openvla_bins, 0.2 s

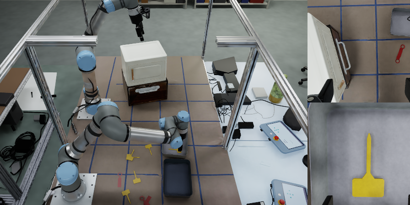R 184 311 1789, 0 74 68, 9 -67 73, 88. L -71 -424 1640, 26 71 65, -1 68 -74, 87. Camera 1490, 0 -74 -68

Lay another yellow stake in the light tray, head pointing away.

120 125 129 128 112 113 255 128 128 128 128 128 128 255
